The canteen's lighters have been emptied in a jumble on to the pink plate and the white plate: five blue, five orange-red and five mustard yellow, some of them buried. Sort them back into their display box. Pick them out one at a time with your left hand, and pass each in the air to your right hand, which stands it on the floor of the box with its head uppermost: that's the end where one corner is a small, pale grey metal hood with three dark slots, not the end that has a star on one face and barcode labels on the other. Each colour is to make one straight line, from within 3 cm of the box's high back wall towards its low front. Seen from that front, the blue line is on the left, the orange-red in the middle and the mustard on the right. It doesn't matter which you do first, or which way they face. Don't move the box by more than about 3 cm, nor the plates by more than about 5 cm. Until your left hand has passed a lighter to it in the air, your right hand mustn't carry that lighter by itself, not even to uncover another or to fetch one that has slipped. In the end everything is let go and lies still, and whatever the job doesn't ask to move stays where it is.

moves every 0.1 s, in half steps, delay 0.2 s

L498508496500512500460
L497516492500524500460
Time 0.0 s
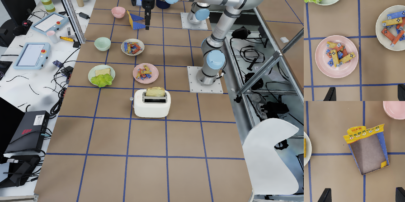C560 R484672594495600498501502600088 L501661476499600497500503600087

L495528488500538500460
L493534483499550499490
L493538481500556497463
L493540481500560497479
L493542481500560497490
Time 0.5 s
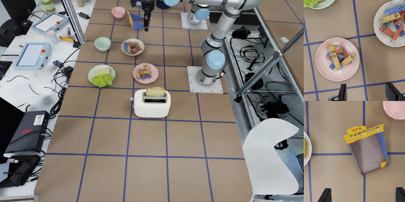C560 R484672594495600498501502600088 L500665474499600497519503598047

L492544479501562499490
L492544479501562499500
L492544479501562499500
L492544479500562500500
L493544481499562499500
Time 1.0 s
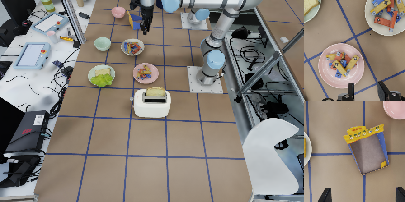C560 R484672594495600498501502600088 L499672471499600498549502587038

L493544481499562499500
L493544481499562499500
L492544479500562497500
L492544479501562499500
L492544479501562499500
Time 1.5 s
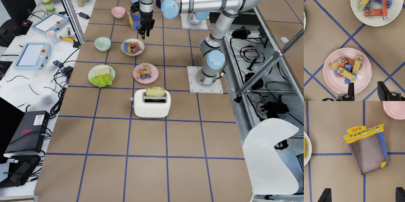C560 R484672594495600498501502600088 L499677469499600498572502569038

L492544479501562499500
L492544479500562500500
L492544479500562500500
L492544479500562500500
L492544479499562499500
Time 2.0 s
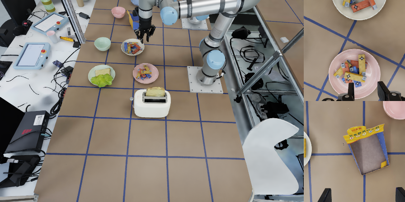C560 R484672594495600498501502600088 L497684466499600498591501542038

L493544478500562497500
L493544478500562497500
L493544478500562497500
L493544478501562499500
L492544479500562500500
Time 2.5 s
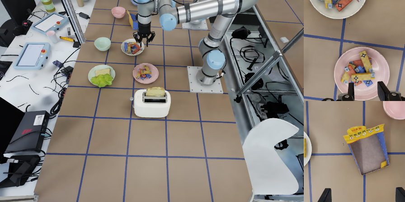C560 R484672594495600498501502600088 L496690462500600499599501511038

L493544481500562500500
L493544481500562500500
L493544481500560500500
L492544479501560499500
L492544479501562499500
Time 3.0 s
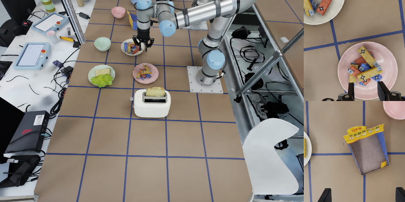C560 R484672594495600498501502600088 L495697460499600499598500479038

L492544479501562499500
L492542479500562500500
L493542481500562500500
L493544481500562500500
L493544481500562500500
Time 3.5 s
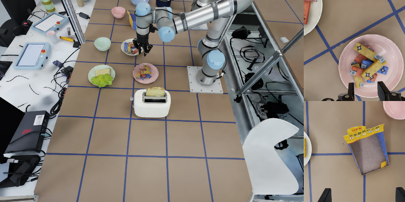C560 R484672594495600498501502600088 L494703457500600499586500449038

L493544481500560500500
L493534483500546500500
L495532485500544500500
L495530485501542499500
L496528486501538499500
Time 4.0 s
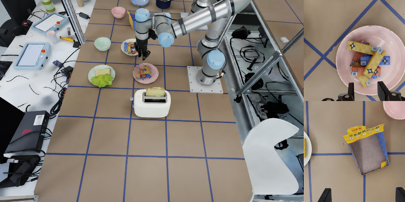C560 R484672594495600498501502600088 L493709454499600499567500426038

L496526486501538499500
L495526488500536500500
L495524488500534500500
L497522489500532500500
L497520489500528500500
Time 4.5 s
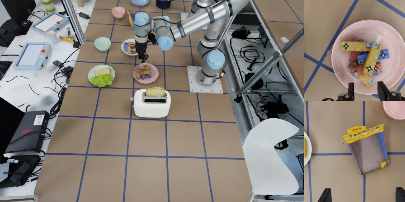C560 R484672594495600498501502600088 L493713452500600500550500413038

L497518492500526500500
L497518492500524500500
L497516492500522500500
L498516493500520500500
L498514493500518500500
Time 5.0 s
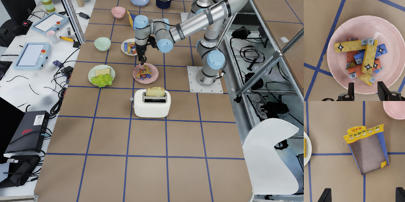C560 R484672594495600498501502600088 L492716451500600500538500408038

L500512494500514500500
L498510496500514500500
L498510496500512500500
L498508496500512500500
L498508496500510500500
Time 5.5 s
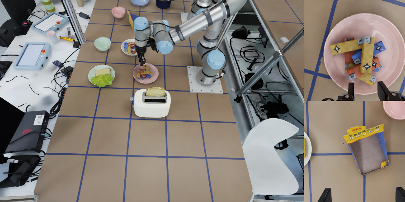C560 R484672594495600498501502600088 L492718450500600500530500405038

L498508496500510500500
L498508496500510500500
L498508496500510500500
L498508496500512500500
L498510496500512500500
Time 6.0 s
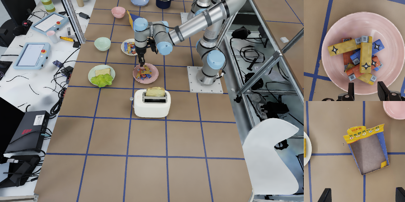C560 R484672594495600498501502600088 L492719449500600500524500403037

L498510496500512500500
L500510494500510500500
L498508496500508500500
L498506496
L500504497
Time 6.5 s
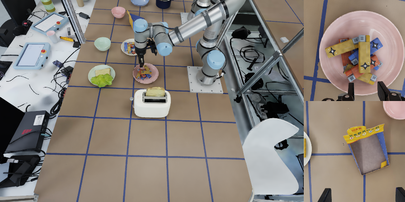C560 R484672594495600498501502600088 L492720449500600500519500402037

hold
hold
hold
R501502496499494501460 L504508498501500501500
R500504492499488501460 L510514498504502504500
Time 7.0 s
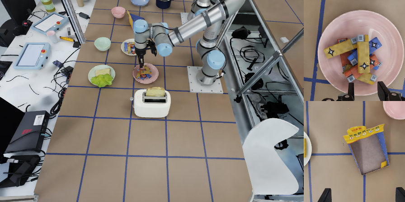C560 R484672594495600498501502600088 L492720449500600500518500402037

R501508484496480502460 L517524499509502505500
R502510480494472503490 L523528499512502508500
R502512477493468505462 L525532499512502511500
R503512476493468505478 L524532500512502511500
R502512474495466506487 L524532500512502511500
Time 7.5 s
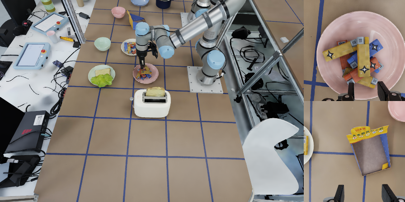C560 R484673592494600495490504599047 L494724448497600504517505402037

R502512474495466506487 L524532500512502511500
R502512474495466506500 L524534500512502511500
R502512474495466506500 L524534500512500511500
R502512474495466506500 L524536500512500511500
R502512474493466507500 L521538500512500511500
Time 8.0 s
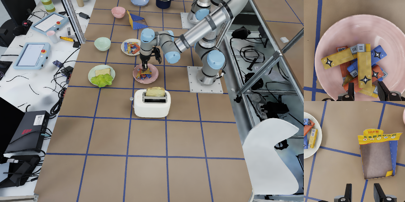C560 R484675589493599492474506596034 L498729448492599510515511402037

R502512474493464507500 L517538502509500508500
R502512474493464507500 L514540502506502505500
R502512474493464507500 L509536502
R502512474495464509500 L504534504
R503512473495466509500 L502528504
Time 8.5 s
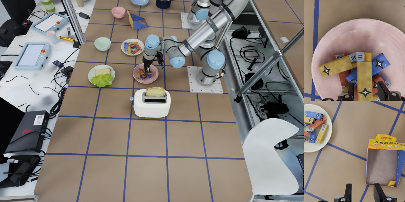C560 R485677585491599486455508589034 L501735448488598515514516402037

R503512473495466509500 L499524504
R503512473495466509500 L497520503
R502512474495466509500 L497518503
R502512474495466509500 L497512503
R502512474496466510500 L499508504
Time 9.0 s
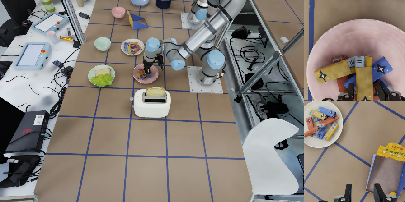C560 R485679581490598483442508581034 L501739448488598515514517402037

R502514474496466510500 L500504503500498500463
R502514474495466512500 L500502503500498500463
R502514474495466512500 L500502503500498500463
R502512474495466512500
R503512473495466512500 L500492500500500500475
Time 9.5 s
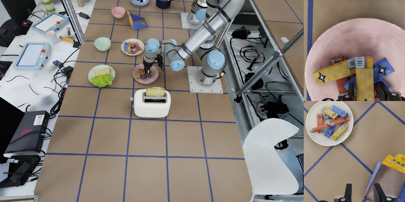C560 R485681578489597478428507569034 L500740449488598515514517402025

R503512473495466512500 L500486500500500500475
R503512473495466512500 L501474499500500500475
R503512476496466513500 L500464497
R503512476496466513500 L499456499
R503512476496466513500 L497452503
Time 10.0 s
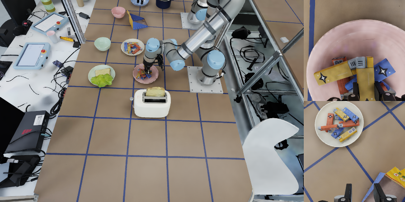C560 R485683574487596474417504555034 L501738449488598515515517403025

R502512474496466513500 L496454513506494500490
R502512474496466513500 L495458520508488497490
R502512474496466513500 L493464532511482497490
R502512474496466513500 L492468536512478495490
R503514473496466513500 L491472540514476494490
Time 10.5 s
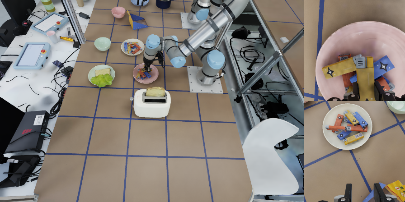C560 R485685570486594469408498538034 L501732451489598517519519404025

R503514473498468514500 L491476543514476494490
R503516473497468516500 L490478544514476494490
R502516474497468516500 L490480544514476494490
R502516474497468516500 L488482546514476494490
R502514474497468516500 L488484546514476494490
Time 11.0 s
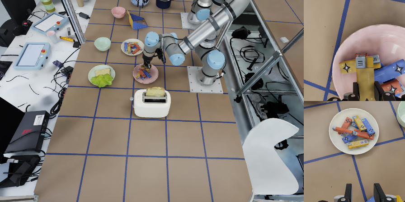C560 R486687566484592465403491522034 L500729458490597523532525409025

R502514474497468516500 L490486547515476492490
R502514474497468516500 L490488547515476492490
R502514474497468516500 L490488547515476492490
R502514474497468516500 L490488547514476491490
R502514474498468517500 L490488547514478491490
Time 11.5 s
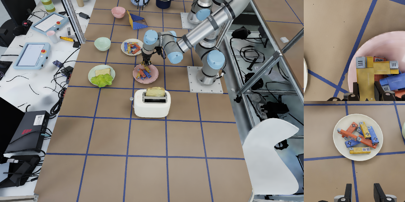C560 R486689563483591461402484507034 L498727464490595528543530415025

R503514473498468517500 L490488547515478489490
R503514473498468517500 L490488547515478489490
R503516473498468517500 L490488547515478489490
R502516474498468517500 L490488547515476489490
R502516474498468517500 L490488547514476488490
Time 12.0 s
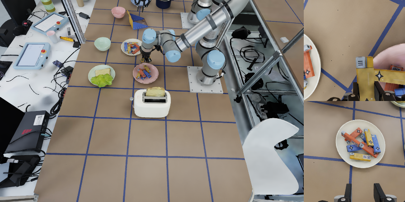C560 R486691559482588457404475490034 L497726472492593535555533424025

R502514474498468517500 L490488547514476488490
R502514474498470520500 L490488547514478488490
R502514474498470520500 L490488547514478488490
R502514474498470520500 L490488547514478488490
R504514474498470520500 L487488547514478488490
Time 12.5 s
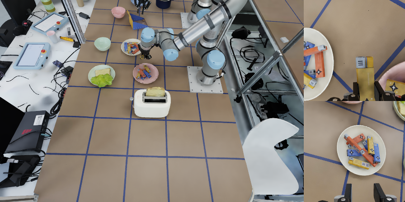C560 R486693555480586453409466475034 L496725479493591540566535434025

R504514474498470520500 L487488547514478488490
R504514474498470520500 L488490546514478488490
R502514474498470520500 L490490547512478487490
R502514474498470520500 L490490547513478485490
R502516474498470520500 L490488547513478485490
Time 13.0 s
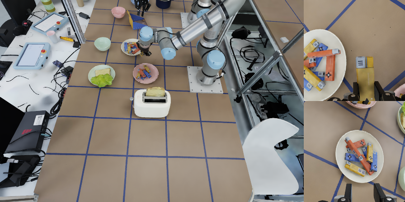C560 R487695552479584449418457462034 L494723486494589546576534444025

R502516474500470521500 L490488547513478485490
R502516474500470521500 L490488547513478485490
R503514473500472521500 L490488547513478485490
R503514473500472521500 L490488547513480485490
R503514473498472523500 L490488547513480485490
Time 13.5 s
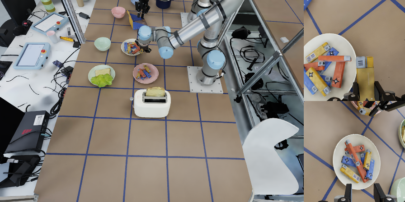C560 R487697548478581446429449451034 L493722492495586550583531455025

R503514476498472523500 L490488547513480485490
R503514476498472523500 L488488549512480484490
R503514476498472523500 L488488549512480484490
R502514474498472523500 L488488549512480484490
R502514474500472524500 L490488547512480484490
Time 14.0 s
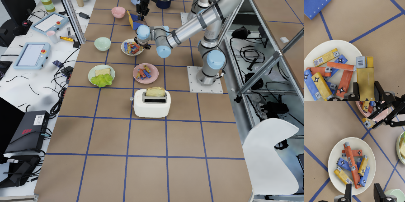C560 R487699544477578442445441442034 L492721500496583556591526467025

R503514473500472524500 L490488547513480482490
R503514476501474523500 L488488546512480484490
R502512480501480517500 L490490534509484487490
R503510481501480517500 L489490533509486487490
R502510483499482516500 L490490532508488488490
